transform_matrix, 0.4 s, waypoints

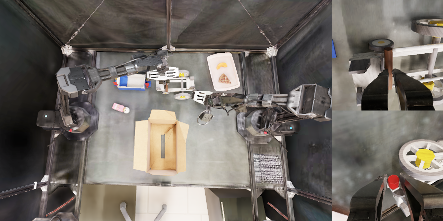R 144 -143 51, 34 43 -83, 2 88 47, 16. L 201 10 72, 0 -17 -99, 5 -98 17, 5. Camera -144 -1 987, 21 1 -98, 2 -100 -1
right matrix: -0.939 0.020 0.344 0.144 0.177 0.885 0.431 -0.143 -0.296 0.465 -0.834 0.051; gripper: 0.016
left matrix: 0.999 0.053 -0.003 0.201 0.051 -0.984 -0.171 0.010 -0.012 0.171 -0.985 0.072; gripper: 0.005

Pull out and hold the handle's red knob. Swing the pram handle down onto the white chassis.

right matrix: -0.940 0.012 0.342 0.144 0.168 0.887 0.431 -0.143 -0.298 0.462 -0.835 0.051; gripper: 0.030
left matrix: 0.999 0.040 -0.010 0.200 0.038 -0.989 -0.146 0.017 -0.016 0.145 -0.989 0.057
